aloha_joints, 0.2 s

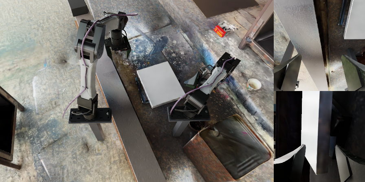R joints -43 182 111 -57 -69 -61, 322 -351 165, 48 83 -29, 18 -41 -89, 59. L joints -21 116 88 -58 -2 -34, 337 108 436, 7 1 -100, 24 -97 0, 80. Camera -387 54 1296, 50 -4 -86, -3 -100 3
[-0.358, 2.022, 1.534, -1.020, -0.038, -0.600, 0.92, -0.755, 3.177, 1.932, -0.991, -1.204, -1.070, 0.68]

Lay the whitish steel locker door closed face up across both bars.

[-0.358, 2.022, 1.534, -1.020, -0.038, -0.600, 0.92, -0.782, 3.001, 1.868, -1.182, -1.205, -1.068, 0.69]
